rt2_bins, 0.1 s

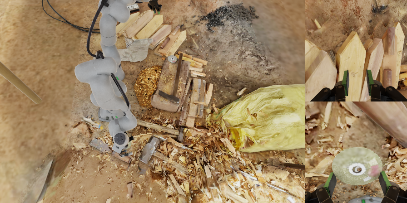R 75 -457 53, -3 22 -97, -98 -21 -2, 85. L 405 674 282, 29 7 -95, 81 -55 21, 37. Camera 260 -875 1524, 3 45 -89, 100 -7 0

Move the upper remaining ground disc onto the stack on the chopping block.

0 128 128 128 128 128 128 37 128 128 128 128 128 128 149
